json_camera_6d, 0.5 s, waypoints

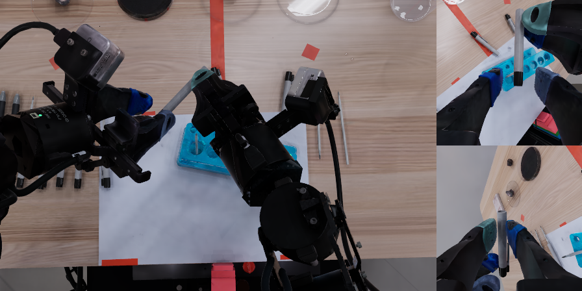R -17 -70 531, -44 -70 56, 36 43 82, 9. L -63 -37 522, 69 -24 68, 68 54 -50, 30. Camera 698, 0 -13 -99
{"right": {"position": [-0.017, -0.070, 0.531], "rotation": [0.820, -0.569, -0.060, 0.362, 0.435, 0.825], "gripper": 0.009}, "left": {"position": [-0.063, -0.037, 0.522], "rotation": [0.249, -0.807, -0.535, 0.678, 0.540, -0.499], "gripper": 0.030}}

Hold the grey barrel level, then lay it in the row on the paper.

{"right": {"position": [-0.032, -0.057, 0.527], "rotation": [0.811, -0.583, -0.047, 0.357, 0.431, 0.828], "gripper": 0.000}, "left": {"position": [-0.063, -0.037, 0.522], "rotation": [0.249, -0.807, -0.535, 0.678, 0.540, -0.499], "gripper": 0.030}}
